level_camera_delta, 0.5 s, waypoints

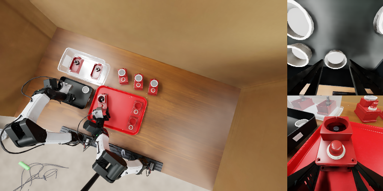R -313 921 0, -3 56 83, 100 0 3, 67. L -565 914 80, 0 100 -2, 98 -1 -20, 63. Camera 944, 0 99 11, 100 0 0

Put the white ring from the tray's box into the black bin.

R500500500500500500459 L506417510507500502499
